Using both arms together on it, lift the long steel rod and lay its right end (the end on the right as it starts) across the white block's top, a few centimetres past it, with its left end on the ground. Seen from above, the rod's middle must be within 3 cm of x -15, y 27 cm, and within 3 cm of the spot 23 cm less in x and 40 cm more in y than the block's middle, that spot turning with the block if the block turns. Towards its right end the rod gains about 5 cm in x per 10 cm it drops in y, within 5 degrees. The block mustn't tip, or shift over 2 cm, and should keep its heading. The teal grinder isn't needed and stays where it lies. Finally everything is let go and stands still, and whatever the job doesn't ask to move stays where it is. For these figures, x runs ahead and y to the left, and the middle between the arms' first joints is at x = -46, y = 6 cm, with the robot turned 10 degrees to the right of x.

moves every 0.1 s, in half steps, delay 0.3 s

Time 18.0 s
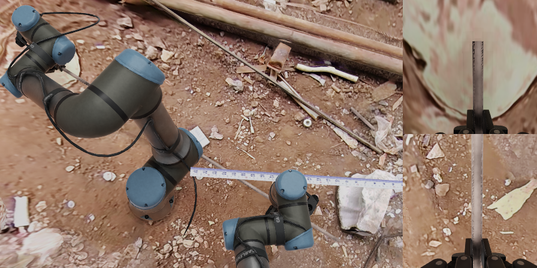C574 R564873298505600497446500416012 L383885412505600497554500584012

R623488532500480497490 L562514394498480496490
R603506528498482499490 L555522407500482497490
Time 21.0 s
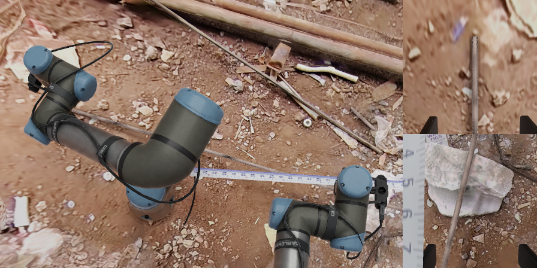C574 R606847294525597500496501400088 L404868376510599497532500595087

R507484443500494497500 L497480500
R505496476 L497490500
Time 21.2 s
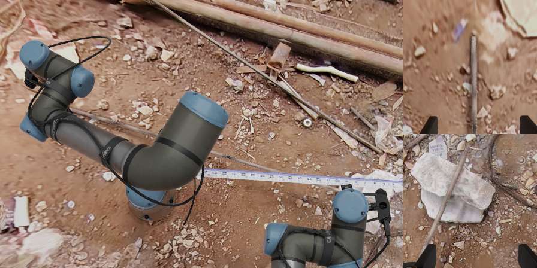C574 R607841282532595503509501400088 L404862376510599497532500595087

R503500490 L499494502
L496496502
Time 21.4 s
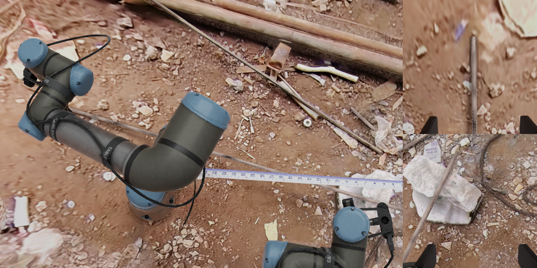C574 R608839275533594505513501401088 L404860376510599497532500595087

L498496503
L496496502
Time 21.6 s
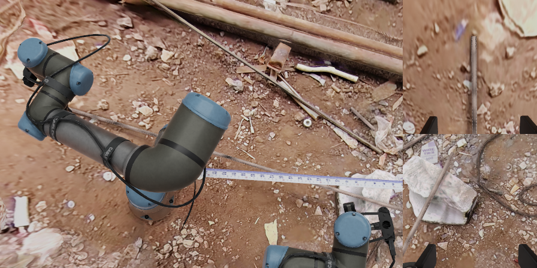C574 R608838273533594505513500401088 L404859376510599497532500595087

L499498502
L497498500
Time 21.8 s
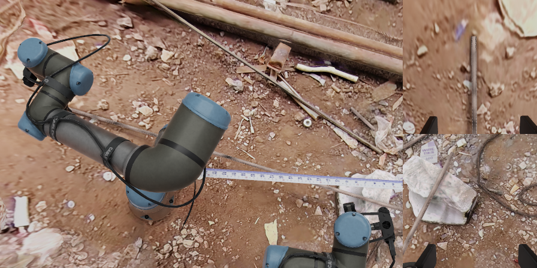C574 R608839273533594505513500401088 L404859376510599497532500595087

hold
hold
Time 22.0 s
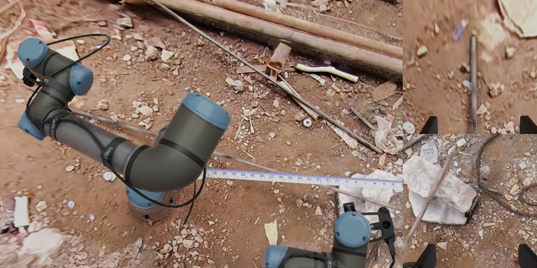C574 R608839273533594504513500401088 L404859376510599497532500595087

hold
hold
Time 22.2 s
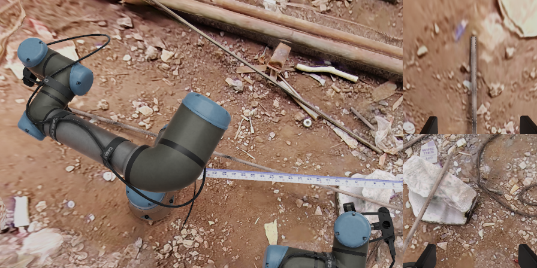C574 R608839273533594504513500401088 L404859376510599497532500595087

hold
hold
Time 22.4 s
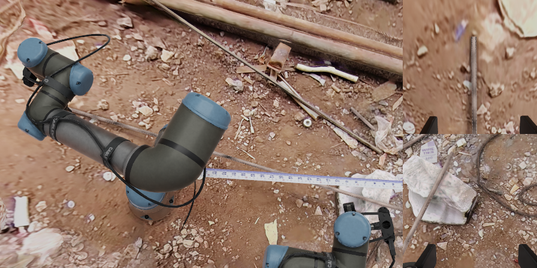C574 R608839273533594504513500401088 L404859376510599497532500595087

hold
hold
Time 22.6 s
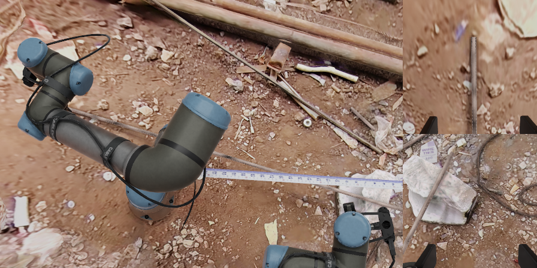C574 R608839273533594504513500401088 L403859376510599497532500595087

hold
hold
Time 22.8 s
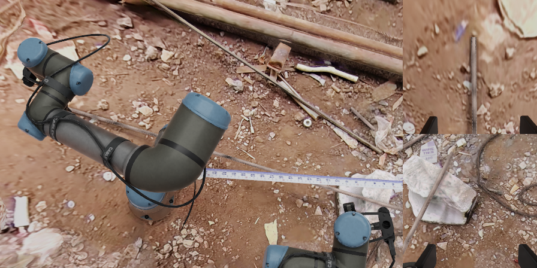C574 R608839273533594504513500401088 L403859376510599497532500595087

done
